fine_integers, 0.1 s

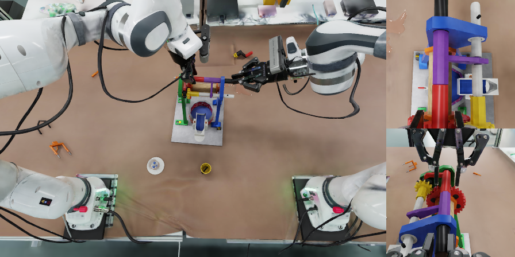R 392 -114 322, 9 87 -48, 100 -9 3, 16. L 407 44 314, -7 -24 -97, -100 8 5, 33. Camera -10 28 930, 33 2 -94, 0 -100 -3
39166,-11427,32210,-16449,-15290,-10002,1626,40660,4378,31371,19793,-21398,1956,3346

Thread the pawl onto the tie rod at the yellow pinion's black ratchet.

39060,-11628,32127,-16475,-15275,-10013,25,40695,4365,31470,19733,-21408,1956,3288
